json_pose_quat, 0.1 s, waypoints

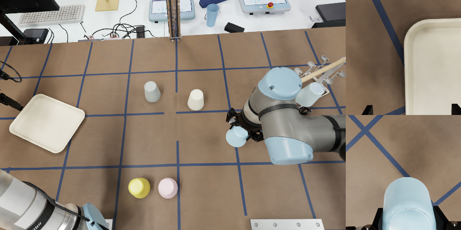R 402 -233 142, 1 0 -100, -65 -76 -1, 63. L 588 733 68, 1 0 -100, -40 -91 0, 87. Camera 181 -22 795, 42 4 -91, -2 -100 -5
{"right": {"position": [0.402, -0.233, 0.142], "rotation": [0.004, -0.938, 0.347, -0.003], "gripper": 0.063}, "left": {"position": [0.588, 0.733, 0.068], "rotation": [0.002, -0.978, 0.207, -0.002], "gripper": 0.087}}

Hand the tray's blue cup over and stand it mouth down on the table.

{"right": {"position": [0.397, -0.237, 0.142], "rotation": [0.003, -0.938, 0.346, -0.002], "gripper": 0.022}, "left": {"position": [0.588, 0.734, 0.068], "rotation": [-0.004, -0.978, 0.207, -0.002], "gripper": 0.088}}
